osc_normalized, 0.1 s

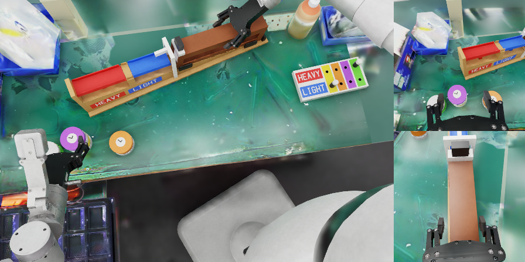R 547 -183 101, 10 74 -66, 99 -13 0, 62. L 461 296 218, 75 -28 -60, -40 -92 -7, 71. Camera 192 124 948, 19 -12 -97, -53 -85 0

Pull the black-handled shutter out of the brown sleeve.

[-0.022, -0.012, 0.034, 0.009, -0.013, -0.109, -0.65, -0.004, -0.031, -0.054, 0.053, 0.092, -0.033, -1.00]
